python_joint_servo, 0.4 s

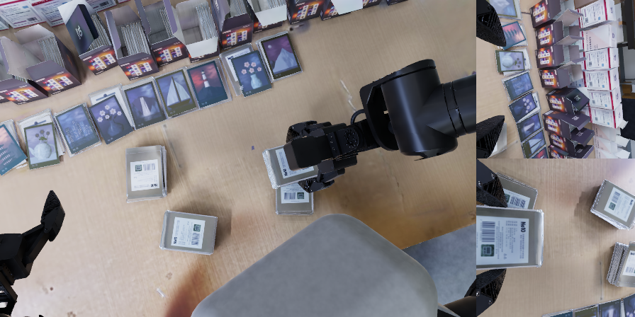R joints 78 -124 -41 -132 -55 32 3, 283 -132 87, 9 40 -91, 100 -5 7, 80. L joints 21 11 30 -153 -14 74 -55, 369 349 234, 77 -19 -61, -25 -97 -2, 92. Camera 187 21 1020, 15 -5 -99, -32 -95 0
right.servo_j([1.358, -2.159, -0.723, -2.303, -0.953, 0.551, 0.044])
right.gripper.move(0.080)
left.servo_j([0.361, 0.191, 0.515, -2.678, -0.248, 1.288, -0.960])
left.gripper.move(0.092)

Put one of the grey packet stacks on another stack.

right.servo_j([1.450, -2.141, -0.730, -2.418, -1.058, 0.615, -0.239])
right.gripper.move(0.066)
